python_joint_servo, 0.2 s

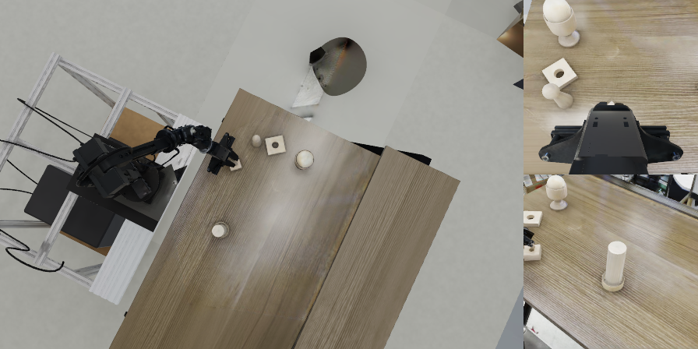R joints 60 -11 62 -69 38 119, 182 137 56, 65 -1 -76, -3 -100 -1, 8. Camera 316 24 1374, -4 8 -100, 91 42 0
arm.servo_j([1.049, -0.196, 1.088, -1.201, 0.664, 2.076])
arm.gripper.move(0.008)

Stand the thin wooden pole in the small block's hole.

arm.servo_j([1.064, -0.169, 1.102, -1.236, 0.656, 2.118])
arm.gripper.move(0.000)
